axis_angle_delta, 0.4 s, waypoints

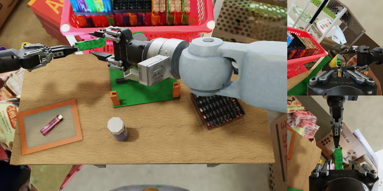R 476 115 797, 43 80 -41, 67 2 74, 45. L 463 162 796, 31 -92 -23, -68 -39 62, 9. Camera 136 -29 1364, 34 4 -94, -1 -100 -4

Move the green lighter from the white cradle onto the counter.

right position: -0.2 0.4 -0.4; rotation: -0.60 -0.55 0.58 1.7; gripper: 4.4
left position: 0.0 0.0 0.0; gripper: 0.0
